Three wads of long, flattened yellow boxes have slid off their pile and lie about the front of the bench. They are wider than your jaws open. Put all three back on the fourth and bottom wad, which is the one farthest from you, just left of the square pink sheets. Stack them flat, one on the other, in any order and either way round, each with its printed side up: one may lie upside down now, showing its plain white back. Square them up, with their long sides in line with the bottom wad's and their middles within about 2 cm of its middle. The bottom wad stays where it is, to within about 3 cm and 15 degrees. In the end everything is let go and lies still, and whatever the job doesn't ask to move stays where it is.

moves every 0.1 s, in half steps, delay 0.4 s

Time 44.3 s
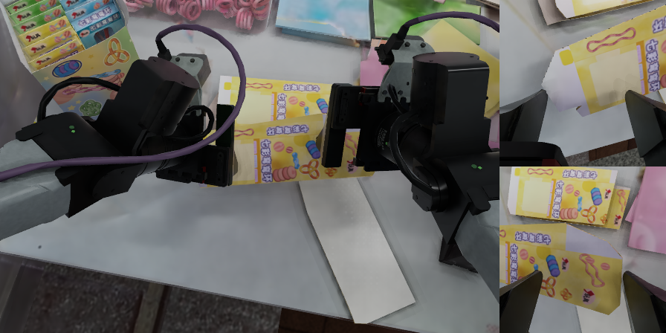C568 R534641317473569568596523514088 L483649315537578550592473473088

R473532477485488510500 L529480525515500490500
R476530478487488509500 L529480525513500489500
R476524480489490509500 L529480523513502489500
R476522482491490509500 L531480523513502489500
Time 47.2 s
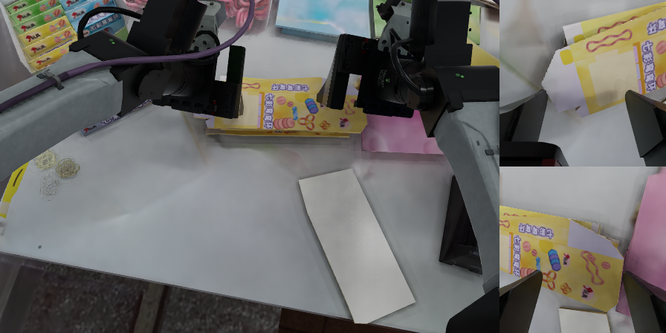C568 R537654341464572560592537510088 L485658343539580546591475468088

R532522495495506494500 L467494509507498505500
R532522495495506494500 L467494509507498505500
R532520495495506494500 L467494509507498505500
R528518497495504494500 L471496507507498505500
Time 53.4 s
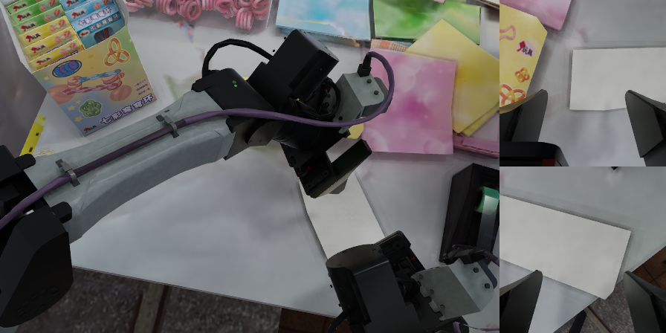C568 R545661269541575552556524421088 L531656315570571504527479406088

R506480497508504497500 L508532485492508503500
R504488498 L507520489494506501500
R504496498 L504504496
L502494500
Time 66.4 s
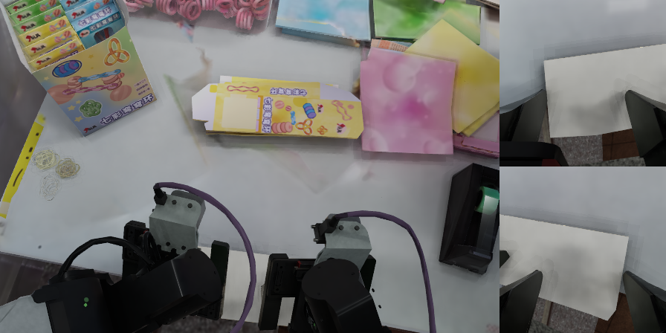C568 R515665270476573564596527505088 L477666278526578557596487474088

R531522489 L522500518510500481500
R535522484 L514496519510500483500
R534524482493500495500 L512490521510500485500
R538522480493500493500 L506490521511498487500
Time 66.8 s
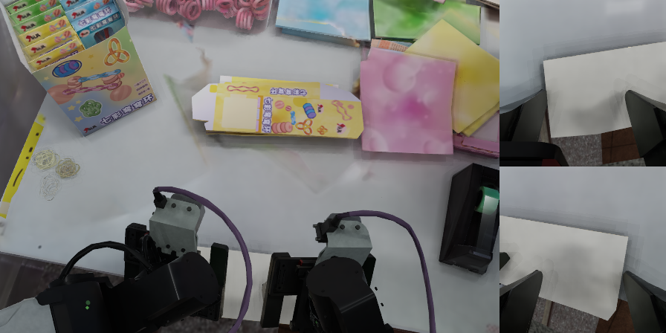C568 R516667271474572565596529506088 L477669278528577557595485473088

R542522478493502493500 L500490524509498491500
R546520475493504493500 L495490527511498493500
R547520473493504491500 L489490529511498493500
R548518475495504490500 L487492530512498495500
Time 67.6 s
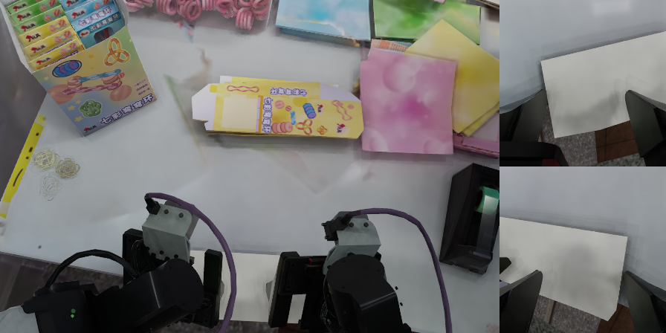C568 R516666271468570564594533510088 L478669276535575556593478471088

R550530475490510485500 L483504528511494505500
R552530475490510485500 L482506524511494505500
R546528477490510485500 L484506518509496505500
R532522483491506487500 L490502515507496505500
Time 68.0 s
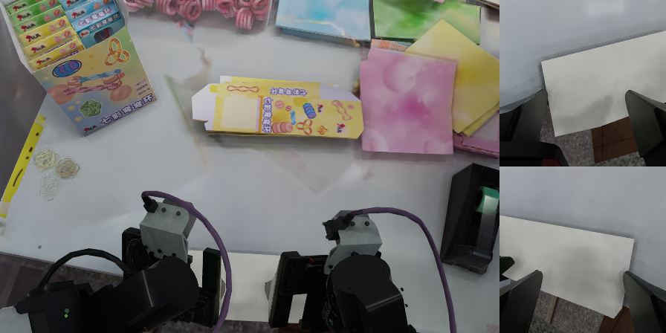C568 R516665271466568565593535512088 L478668277538574556592475471088

R521518488493506491500 L493500511504496504500
R515512492495504492500 L496500504
R510506495
R504502500
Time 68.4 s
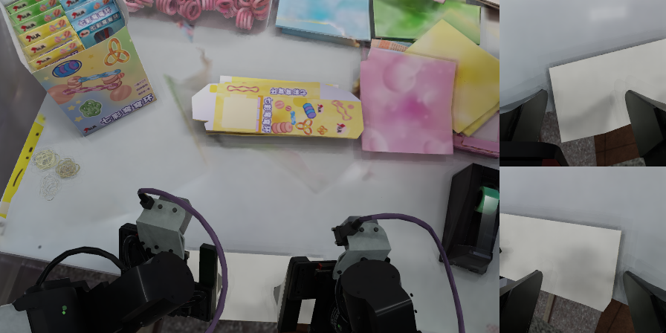C568 R520667269469570564594533510088 L477668279537573558593477471088

hold
hold
R498498502
R498498502
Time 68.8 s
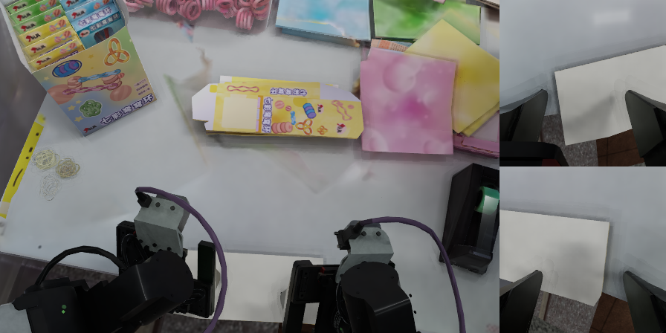C568 R522669268473574562596529507088 L476668280535572560593478472088

R498498502
R498498502
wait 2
R498498502
hold
R498498502
R496498502
R496498502
R503478490 L495480488
R507456475 L487460475
R517432454 L474434459
R523426435 L466412443
R510454443498494484500 L457424470500504500500
R495486454499488468500 L446450504496506504500
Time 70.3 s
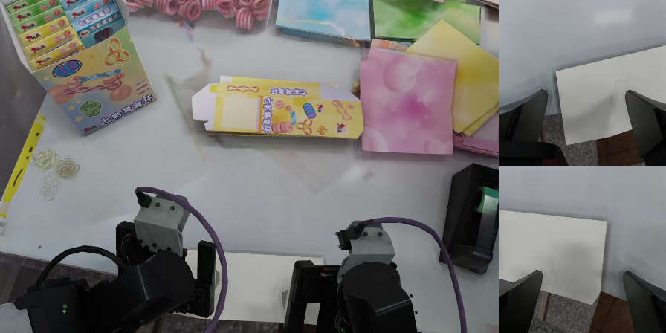C568 R522668268473573563596529507088 L476668279534573560594479472088

R483508470499484454500 L440472526495510507500
R480500482507482449500 L449476527493518507500
R483492496513484446500 L464468522494528503500
R488490499516486444500 L472462519496532498500
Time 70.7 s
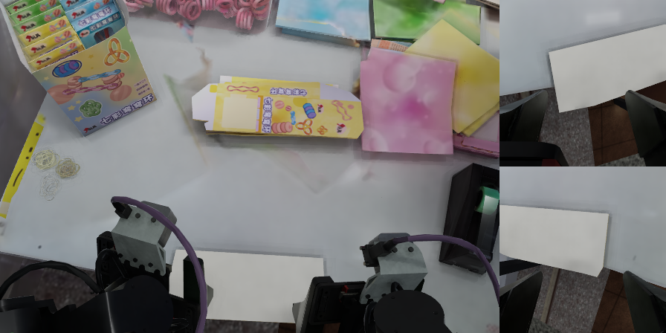C568 R524655262473569567595528510088 L474655274539570560592474470088

R488490501518486444500 L476460519496534496500
R490490501518488444500 L478458518496536496500
R490486503520488444500 L480458518496536496500
R490484503520488444500 L480458516497536494500
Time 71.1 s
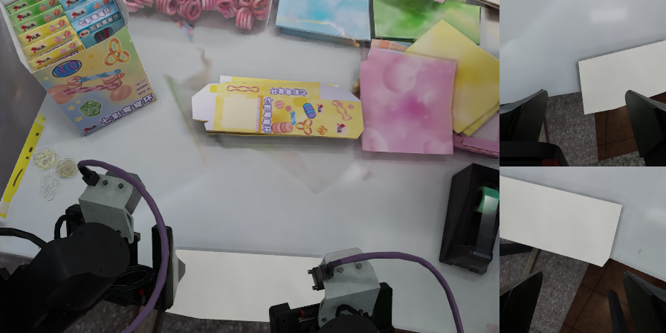C568 R519654258479571567597507523088 L465651281537573557593475471088

R488484503520486444500 L479462514498536496500
R488486501520486442500 L479468514496534496500
R486494501522486441500 L480478516496530496500
R486502499522486441500 L478490518496526496500
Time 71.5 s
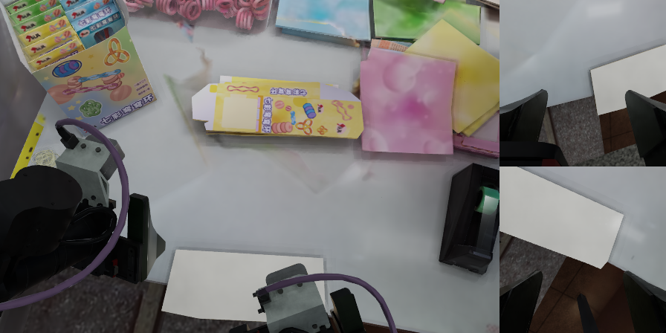C568 R514652257489568573592479534088 L459645289543573553589473464088

R486506501522486441500 L478496518498524498500
R478502504524484445500 L478496520500520498500
R473496507527484449500 L480492524502518496500
R469494507529484451500 L479492526502516496500
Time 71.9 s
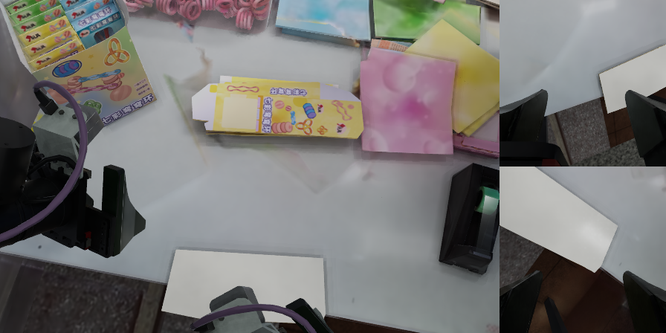C568 R510652256496564577581457540088 L454641294547574549587472459088

R467496507529484451500 L479492528502516496500
R466496506529482451500 L479492528502516496500
R466496504529482449500 L479492528502516496500
R464496504529482449500 L479492528502516496500
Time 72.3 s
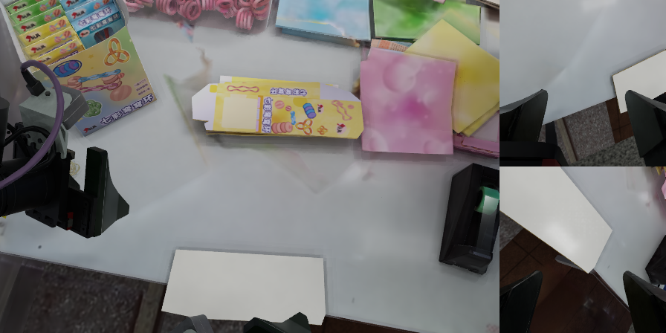C568 R506655254504557582559432544088 L448642300548575546586472457088

R470512505529482449500 L484492522501516494500
R477522506527484453500 L491492513501514494500
R486516505522490463500 L500492502501514494500
R498520502519492468500 L508492495501512494500
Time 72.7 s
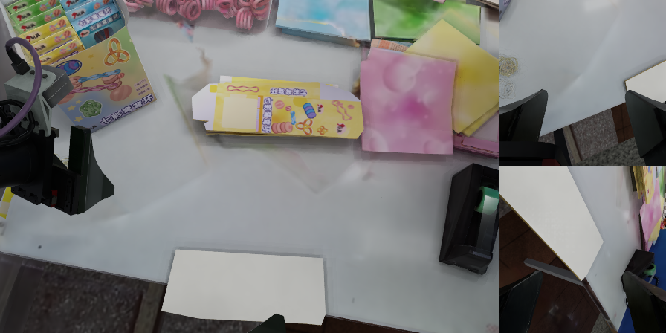C568 R502657254506548587539418543088 L443642306548575546586472457088

R502520502515494474500 L509492493501512494500
R506526499514494476500 L507494491502510496500
R506526497512496479500 L507494491502510496500
R506522495512496481500 L507494491500510496500
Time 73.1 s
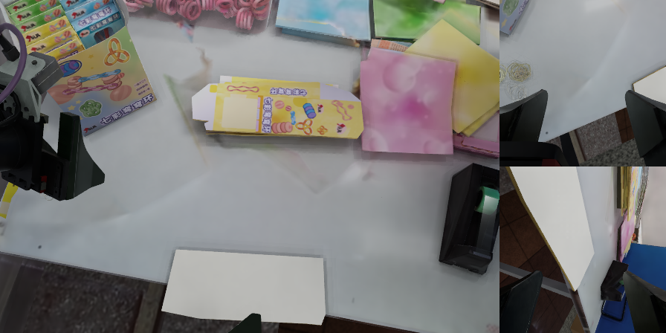C568 R498660255505539592518409538088 L440642310549575545585472455088

R504522496510498483500 L505494493500508496500
R507522493510498481500 L504494496500504496500
R507524493508498481500 L504496498
R509518493508500483500
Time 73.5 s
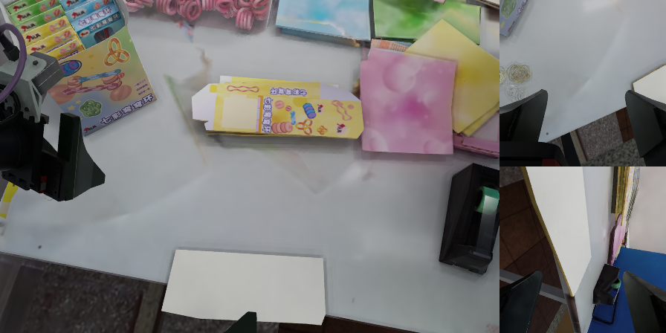C568 R497663256505535594509406534088 L441641310550574545584471454088

R509514491507500487500
R511510491505502489500
R511510491505502489500
R513512491503502490500
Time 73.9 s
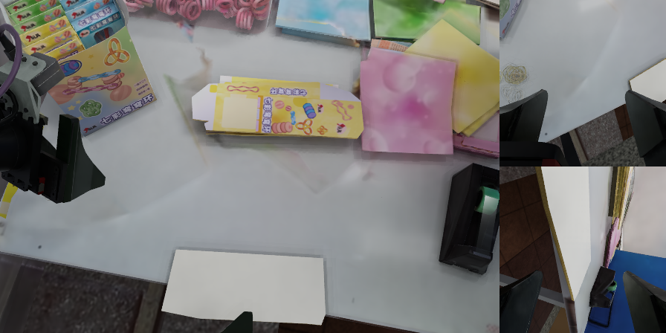C568 R497666257504532595504405532088 L441641309552573543582470452088

R513512491503502490500
R513512491503502490500
R508506495501502494500
R504502498
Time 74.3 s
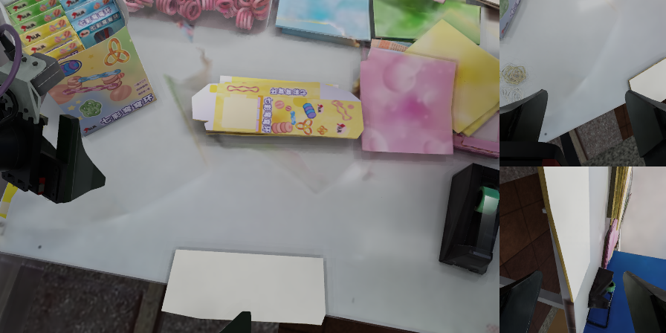C568 R496666257504531595503405531088 L441641309553573543582470451088

hold
hold
hold
hold
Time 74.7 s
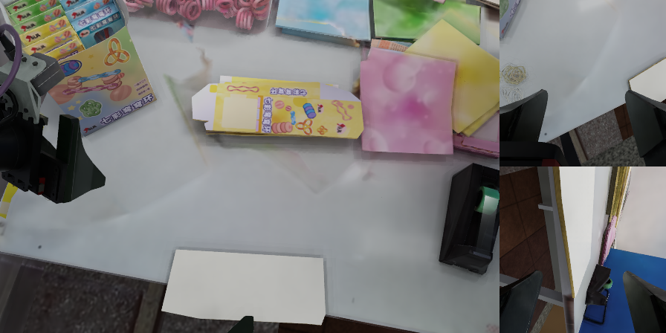C568 R498667256505530595499404530088 L441641309553573543582470451088

R500502516
R499502528
R498502536
R495502531
R491502529
R485502528498494504500
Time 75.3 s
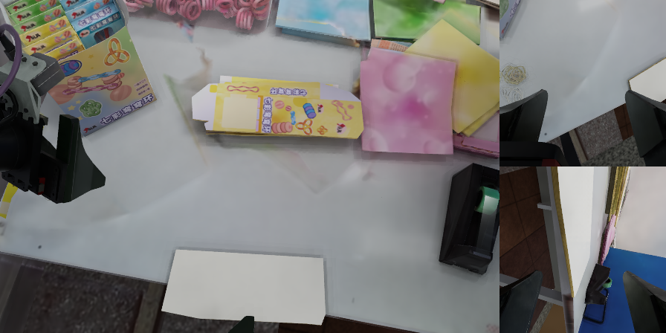C568 R498667256506529596499404529088 L441641309553573543582470451088

R485502530498494504500
R485502532496494504500
R485500530497494506500
R483500532497494506500
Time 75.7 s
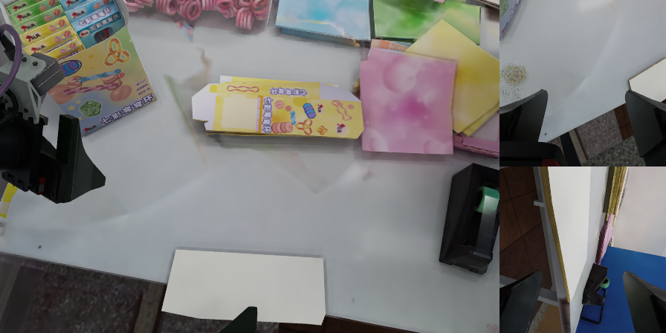C568 R499667259508528596498404528088 L441641309553573543582470451088

R481500526499494506500
R480500522499494506500
R478500516499494508500
R478498516499494508500
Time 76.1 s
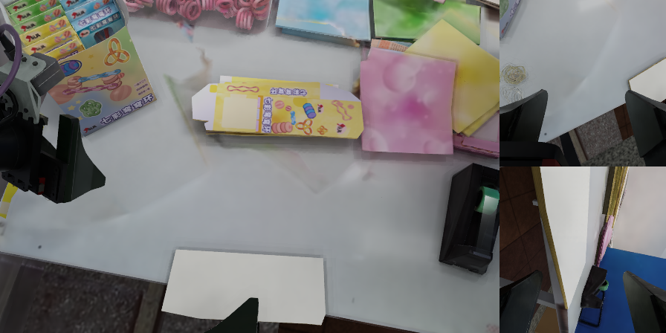C568 R500667263508528596497404529088 L441641309553573543582469452088

R480498516499496508500
R480498516499496508500
R483498512499496506500
R491500507
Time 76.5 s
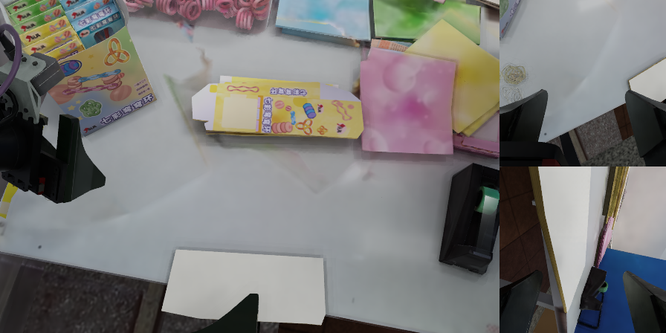C568 R500667263508528596496404529088 L441641309553573543582469452088

R496502502
hold
hold
hold
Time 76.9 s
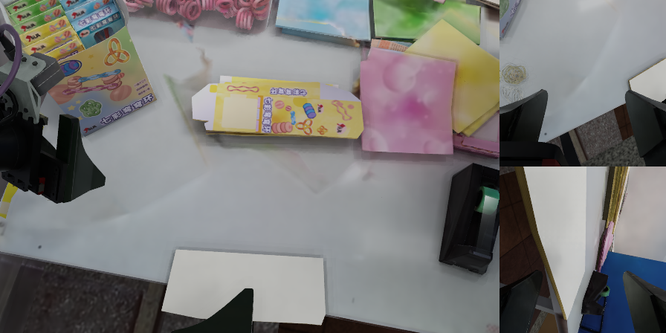C568 R498667265505529596499404529088 L441641309552573543582470452088

R502500500500500500460
R502498500500500500460
R502500500500500500460
R502500500500500500460
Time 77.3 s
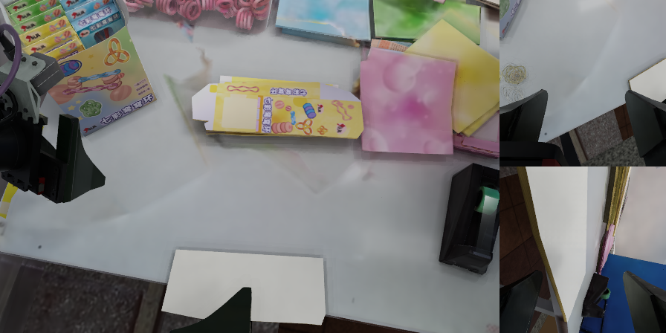C568 R497667265505529595499404529088 L441641309552573543582470452088

R502498500500502500460
R502500500500502500479
R502500498500500500494
R502500498500500500495
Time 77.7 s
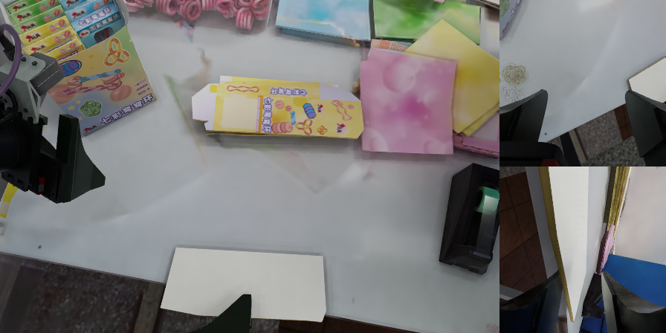C568 R497667265505529595499404530032 L441641309552573543582470452088

R502500498500500500495
hold
hold
hold
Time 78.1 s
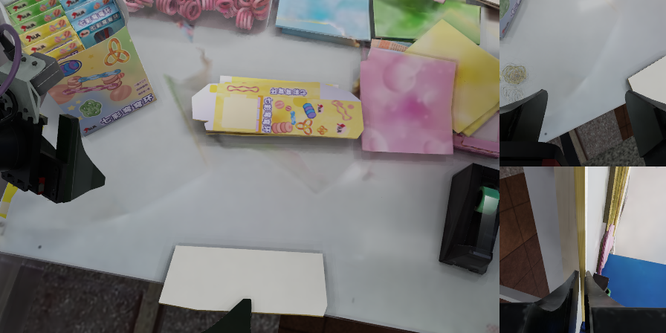C568 R497667265505529596499404529007 L441641309552573543582470452088

hold
R502498498
R502494498
R502486498
R502478498
R502454498
R502434498
R501406510
R500388520
R498414520
R495444515
R495476507
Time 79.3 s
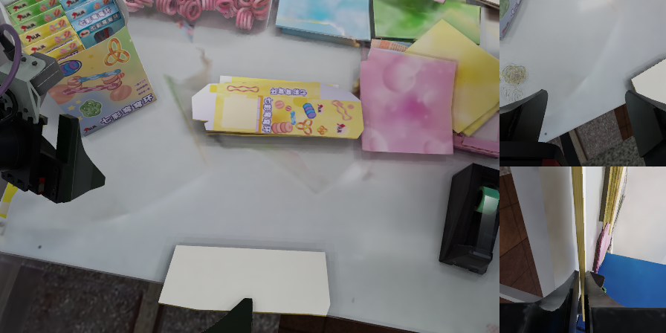C568 R498661265505530595499404530007 L441641309552573543582470452088

R496486502
R494482505
R494480505
R492480505
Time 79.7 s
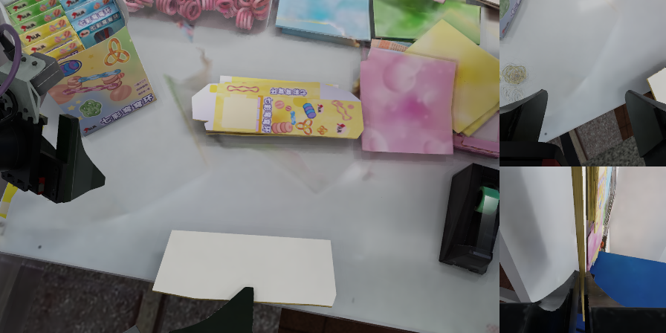C568 R498652267505530595500404530007 L441641309552573543582470452088

R494480505
R496482504
R498490502
hold
